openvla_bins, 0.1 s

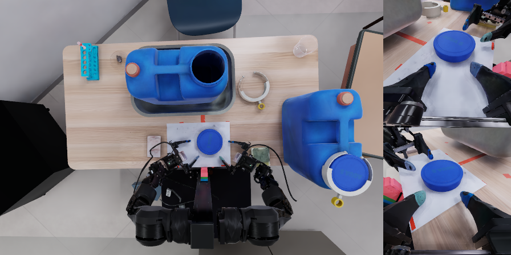R 154 101 1188, -79 -47 39, 50 -87 -3, 75. L 11 99 1196, 84 -45 31, 48 88 -2, 74. Camera 1214, -4 3 -100

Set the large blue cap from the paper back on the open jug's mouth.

123 127 128 128 127 128 199 133 127 128 128 128 128 201
